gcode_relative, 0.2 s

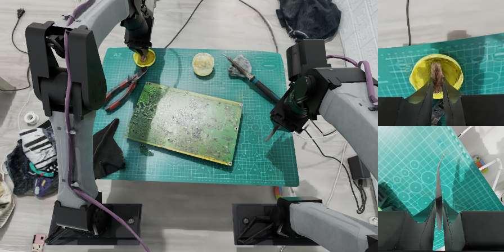R 236 -239 72, 24 -22 -94, -65 -76 1, 8. L 507 145 24, 33 -5 -94, -16 -99 0, 11. Camera 15 -1 622, 37 0 -93, 0 -100 0

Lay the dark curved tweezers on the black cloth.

T1 G91 G1 X0.0 Y0.0 Z0.0 A0.0 B0.0 C0.0 S0.0
T2 G91 G1 X-0.6 Y0.3 Z-0.2 A0.0 B0.1 C0.0 S0.0
